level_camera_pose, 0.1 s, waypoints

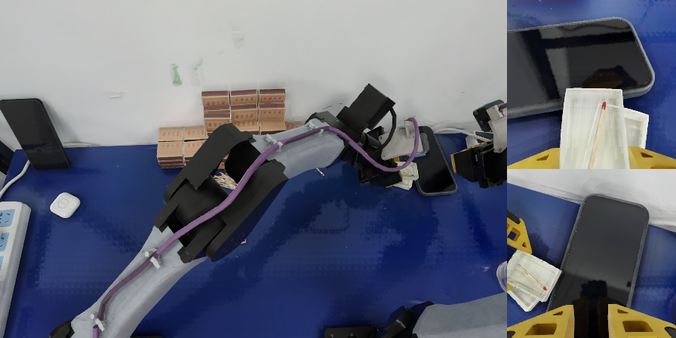R 399 507 297, -25 77 58, 92 1 38, 15. L 307 578 308, 81 58 -6, -6 -1 -100, 31. Camera 604, 2 89 46, 100 -2 0
R600627324475577558592501538015 L577644327581558494494499400031

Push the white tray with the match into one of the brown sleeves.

R600627324475577558592501539016 L577639327580559494494498400024
